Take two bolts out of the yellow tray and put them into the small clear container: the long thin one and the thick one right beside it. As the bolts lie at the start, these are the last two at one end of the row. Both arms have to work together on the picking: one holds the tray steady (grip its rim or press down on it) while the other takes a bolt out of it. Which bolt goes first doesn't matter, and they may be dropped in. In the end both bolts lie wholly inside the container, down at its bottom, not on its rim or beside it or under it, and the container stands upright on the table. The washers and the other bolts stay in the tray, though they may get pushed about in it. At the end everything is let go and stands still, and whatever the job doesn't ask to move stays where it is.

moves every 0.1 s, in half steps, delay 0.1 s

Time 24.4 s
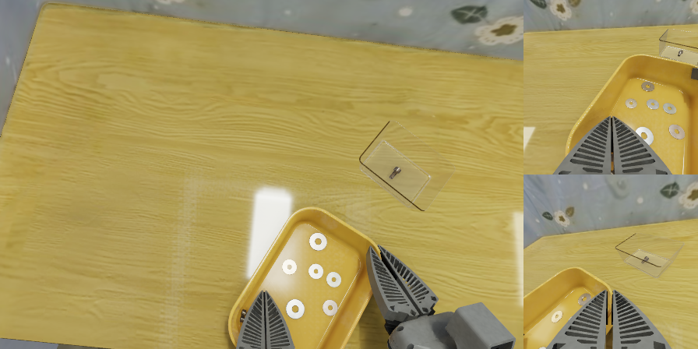C574 R549649263473555579596523516007e568598112 L507654246503566575599506491000e454609120

L520432511520518491500
L524428511523520489500
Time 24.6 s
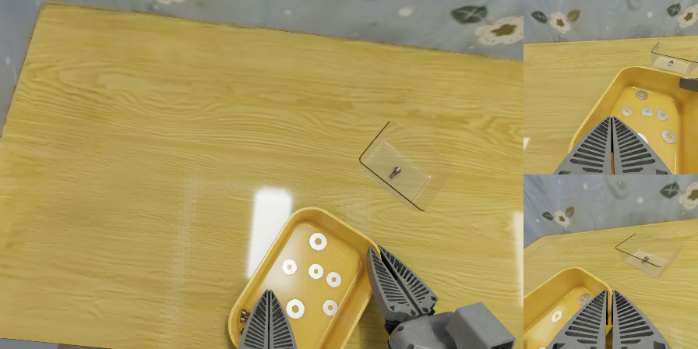C574 R549649263473555579596523516007e568598112 L508649247507562578599504487000e450607119

L528428509523520489500
L518456505512514495500
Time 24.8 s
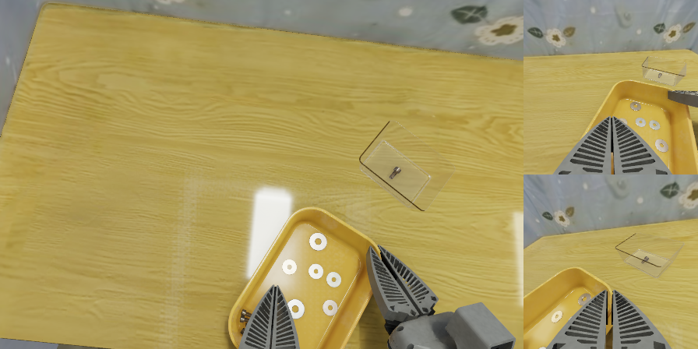C574 R549649263473555579596523516007e568598112 L510642249515556582598502481000e442604118

L508484500504506498500
L504496498
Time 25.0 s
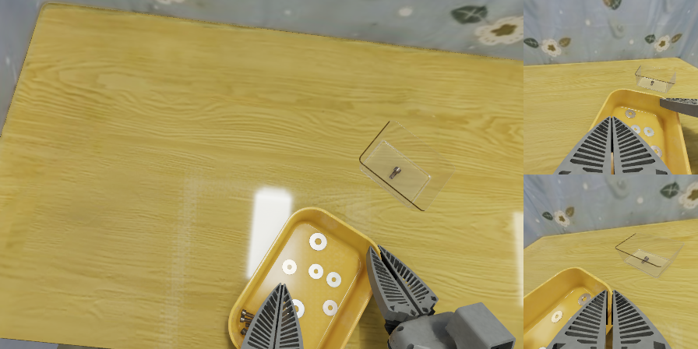C574 R549649263473555579596523516007e568598112 L511638249519552583597501477000e438602118

L502496500
hold
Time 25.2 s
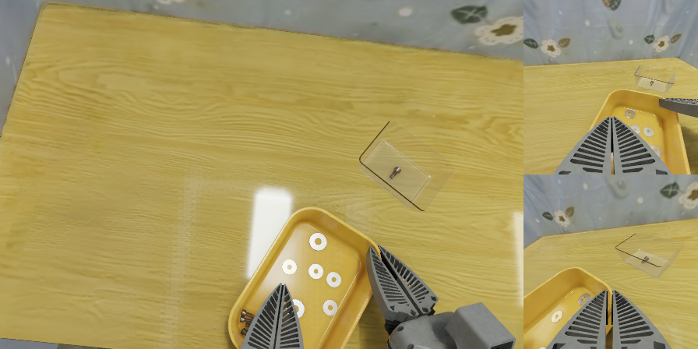C574 R549649263473555579596523516007e568598112 L511638249519552583597501477000e438602118

hold
L525498521500506498500
L546498542502512498500
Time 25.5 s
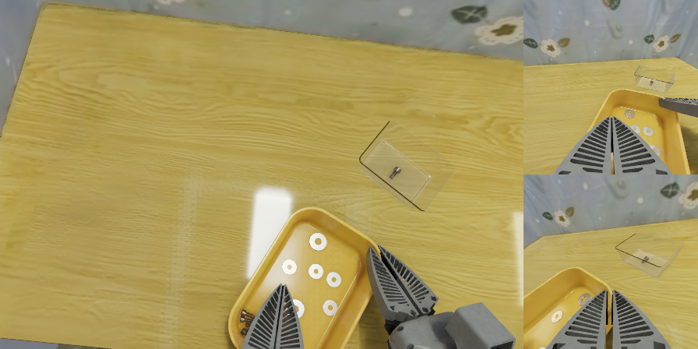C574 R549649263473555579596523516007e568598112 L512638249520552583597501476000e438603119

L538498538502510500500
L538496540502508500500
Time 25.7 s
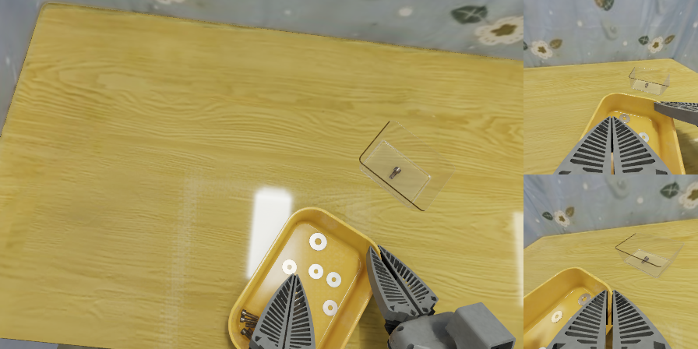C574 R549649263473555579596523516007e568598112 L517638254524551582596501472000e441608125

L552498544502512498500
L558498555502514498500
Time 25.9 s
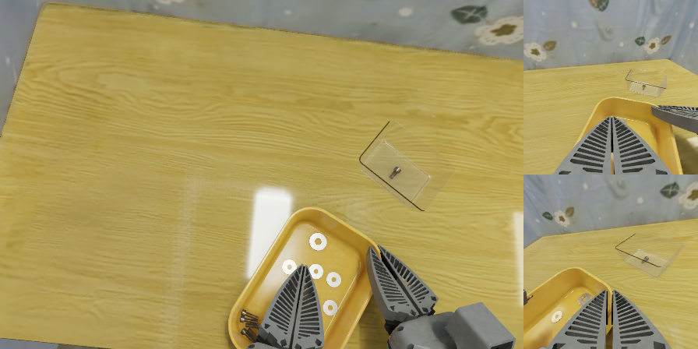C574 R549649263473555579596523516007e568598112 L522638258527551582595500468000e443611131

L536498538502508500500
L536496538502508500500
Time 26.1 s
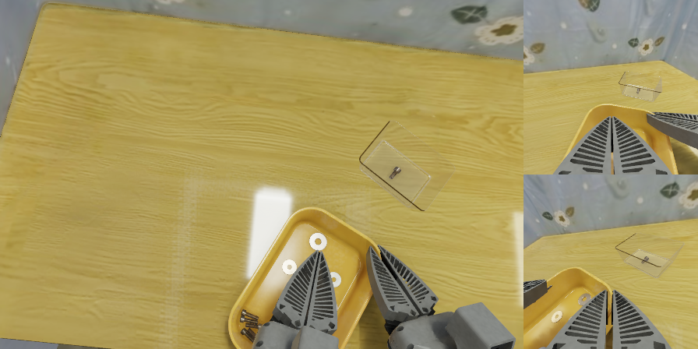C574 R549649263473555579596523516007e568598112 L525638261530551581594500466000e445614135

L548498544502512500500
L558496553502514498500
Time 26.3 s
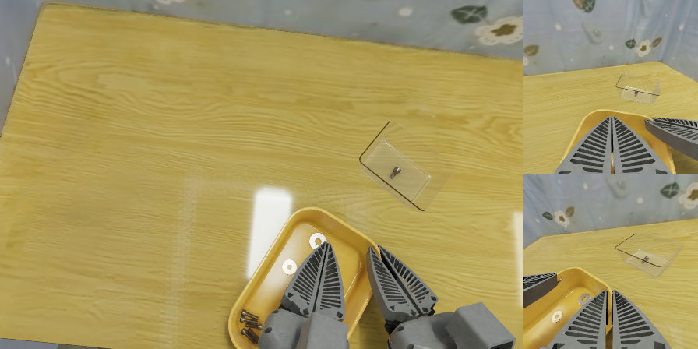C574 R549649263473555579596523516007e568598112 L529638264532550580593500463000e446616141

L536496536502510498500
L536496536502510500500
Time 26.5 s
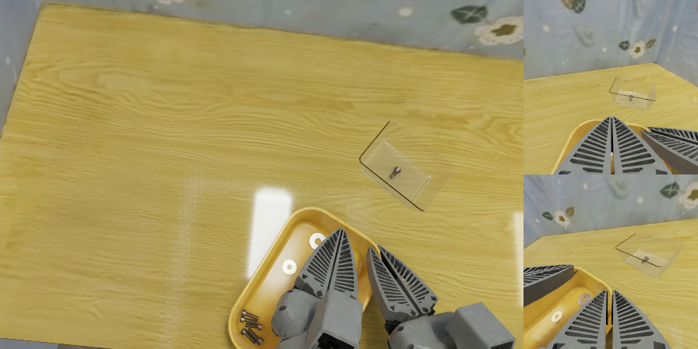C574 R549649263473555579596523516007e568598112 L534638269536550579591500459000e448618147

L546500544502512500500
L558498555502514500500
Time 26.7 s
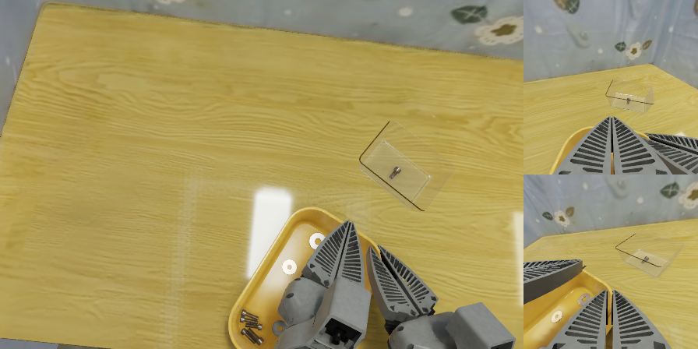C574 R549649263473555579596523516007e568598112 L539638273540549578589500455000e450619154

L538496536502510500500
L536496536502510500500
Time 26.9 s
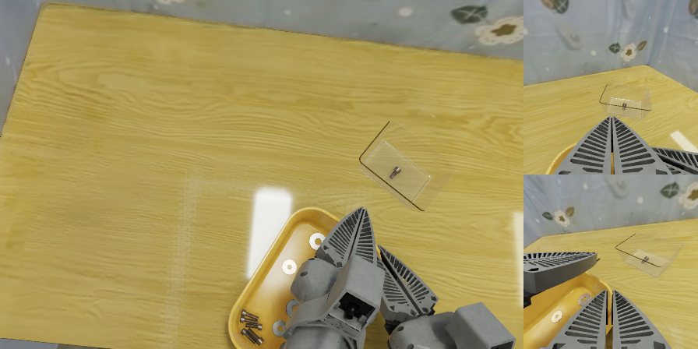C574 R549649263473555579596523516007e568598112 L543638278542549576587500451000e451620160

L550500542500512500500
L558498555502514500500
